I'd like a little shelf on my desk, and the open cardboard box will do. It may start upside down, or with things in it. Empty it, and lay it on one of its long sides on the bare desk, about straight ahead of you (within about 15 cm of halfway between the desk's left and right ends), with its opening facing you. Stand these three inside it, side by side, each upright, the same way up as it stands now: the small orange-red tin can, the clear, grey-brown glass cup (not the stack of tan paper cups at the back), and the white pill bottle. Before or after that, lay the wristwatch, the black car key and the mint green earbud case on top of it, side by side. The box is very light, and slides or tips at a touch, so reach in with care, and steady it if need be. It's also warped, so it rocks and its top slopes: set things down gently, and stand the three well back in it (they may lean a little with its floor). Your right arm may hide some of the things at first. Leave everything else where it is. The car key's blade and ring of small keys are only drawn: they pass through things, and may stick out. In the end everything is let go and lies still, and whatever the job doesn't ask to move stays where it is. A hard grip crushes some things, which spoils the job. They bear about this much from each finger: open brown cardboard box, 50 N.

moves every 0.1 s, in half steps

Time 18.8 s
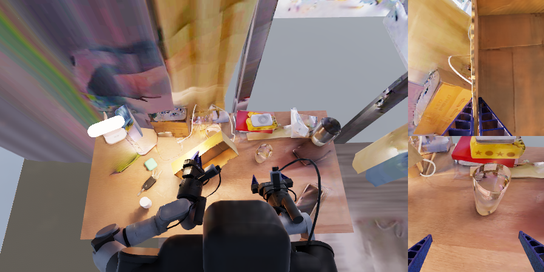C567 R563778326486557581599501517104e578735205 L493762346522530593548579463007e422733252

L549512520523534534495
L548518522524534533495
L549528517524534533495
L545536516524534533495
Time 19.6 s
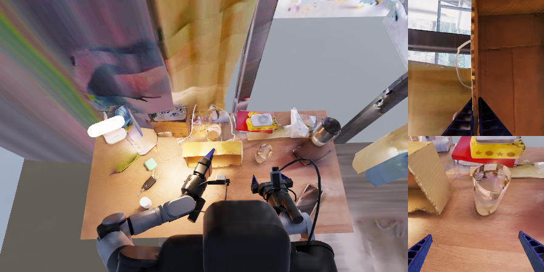C567 R563778326486557581599501517104e578735205 L508772352548518586503598478007e424732260

L504518501
L500506500
L500500500500502500525
L500500500500502500525
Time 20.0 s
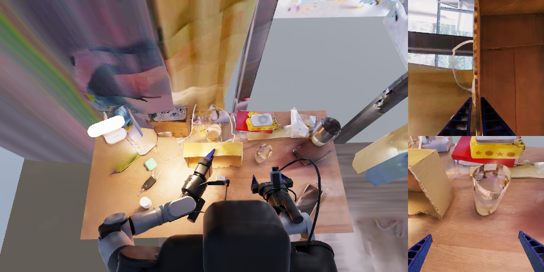C567 R563778326486557581599501517104e578735205 L509774352549518586503598478020e425732260

L499498501500500500518
hold
hold
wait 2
L496498480
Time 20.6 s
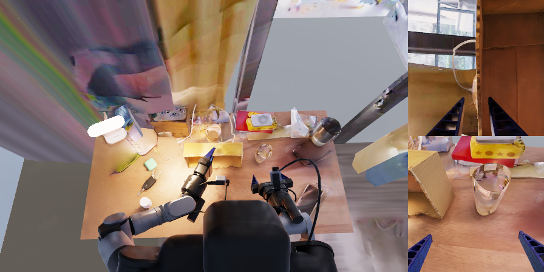C567 R563778326486557581599501517104e578735205 L508773351548518586503598478030e425732260

L491498462
L489498444
L485492438e473502452
L490492445e478502456
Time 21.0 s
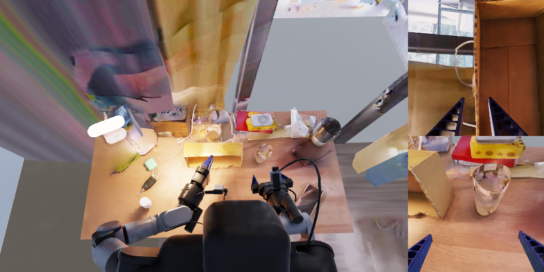C567 R563778326486557581599501517104e578735205 L506772341548518586502598478030e420732253

L492492458
L496494478
L500500492
hold
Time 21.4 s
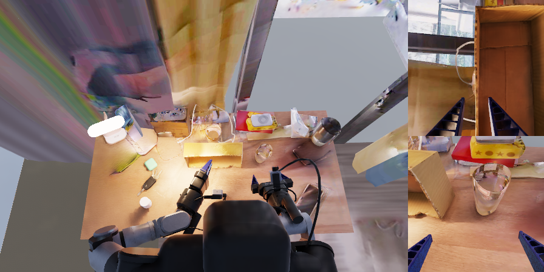C567 R563778326486557581599501517104e579735205 L505771337549518586503598478030e418732250

hold
R507504504504492501486 L474498493496494496500
R516506509509484502486 L450496487490488491500
R538522523514476502492 L414492485479480484500
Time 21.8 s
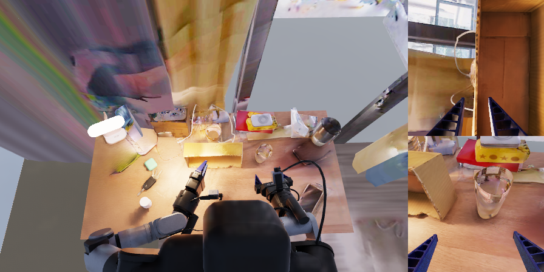C567 R564778327477552582597502525091e589732208 L497771336544521587509596473030e414729247

R545532540517468505500e667440559 L391486483476476479500
R552544547517468502500e681416607 L379484485478474480500
R529544548516468503500 L376486485476474479500
R527536527508480500500 L429490492487486488500
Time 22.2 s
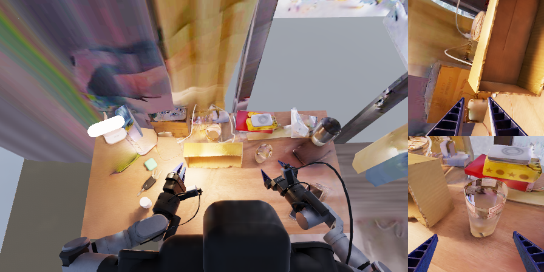C567 R571784337457540581589502546090e620717228 L474769333532530590527588461030e401718240

R524528521507486495500 L427490494488486489500e469460472
R507524525507484501500 L396490490479480481500e456436466
R505516518503490500500 L369488490475474480500
R504510504 L376486491476474479500
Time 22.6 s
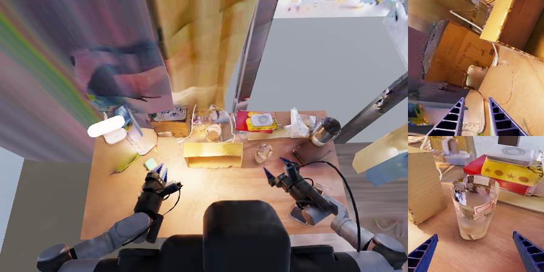C567 R574788341452537579585500552090e626710243 L452767331522540589545576454030e393704235

L382486491478476480500
L385488491476476481500
L415490493481480485500
L443492497487486491500
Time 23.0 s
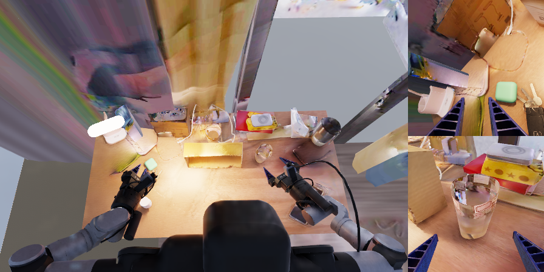C567 R574788341452538579585500552090e626710243 L431765330514551585562563452030e387685235

L476498497493494493500
L493500499e500498492
Le500508492
hold
